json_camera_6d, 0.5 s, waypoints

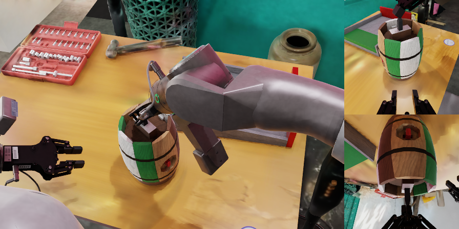R -59 -10 674, -38 10 92, -73 57 -37, 0. L -196 88 712, 88 4 47, 29 73 -61, 28. Camera 725, -8 -62 -78
{"right": {"position": [-0.059, -0.010, 0.674], "rotation": [0.563, 0.814, 0.142, -0.732, 0.571, -0.371], "gripper": 0.000}, "left": {"position": [-0.196, 0.088, 0.712], "rotation": [0.374, -0.678, -0.633, 0.293, 0.734, -0.613], "gripper": 0.028}}

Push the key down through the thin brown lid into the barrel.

{"right": {"position": [-0.058, -0.002, 0.682], "rotation": [0.564, 0.814, 0.136, -0.731, 0.570, -0.375], "gripper": 0.000}, "left": {"position": [-0.196, 0.088, 0.712], "rotation": [0.375, -0.678, -0.633, 0.292, 0.734, -0.613], "gripper": 0.027}}
